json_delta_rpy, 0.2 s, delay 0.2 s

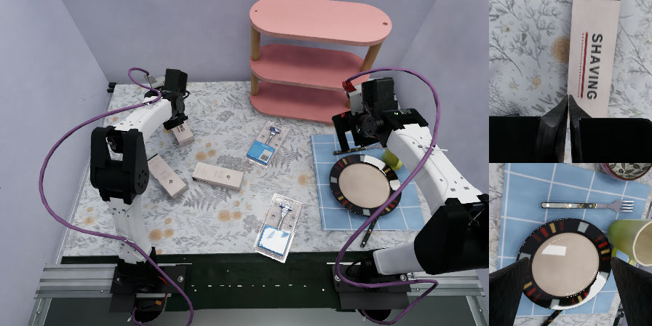R 353 -297 174, 60 -9 -80, 19 -95 25, 91. L 489 286 81, 52 37 -77, 53 -85 -5, 0. Camera -128 24 852, 51 1 -86, 0 -100 -2

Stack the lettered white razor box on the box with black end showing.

{"right": {"grip": 1.00}, "left": {"position": {"x": 6.6, "y": -3.3, "z": 2.5}, "rotation": {"roll": -3.2, "pitch": 4.0, "yaw": -1.4}, "grip": 0.55}}
